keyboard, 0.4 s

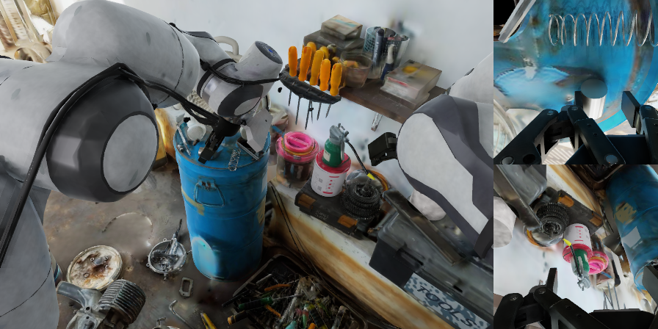R 290 411 471, -5 87 49, -100 -2 -6, 88. L -95 589 695, -43 89 14, -25 3 -97, 45. Camera 1150, 2 67 74, 100 -2 0

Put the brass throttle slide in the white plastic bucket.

L> r1 w1 x1
